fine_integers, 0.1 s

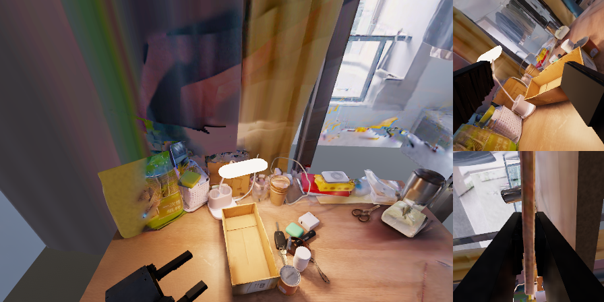R 267 -670 43, 99 -12 -3, -1 16 -99, 10. L 374 77 173, 62 -79 5, -45 -40 -79, 72. Base. Camera 124 2 688, 82 0 -57, 0 -100 0
26714,-66956,4300,-10458,13837,-11659,983,37407,7652,17313,-13223,17126,-22648,7174,0,0,0

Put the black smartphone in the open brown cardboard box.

27146,-66494,5340,-10288,13933,-10954,0,37407,7655,17300,-13216,17148,-22643,7175,0,-1,5
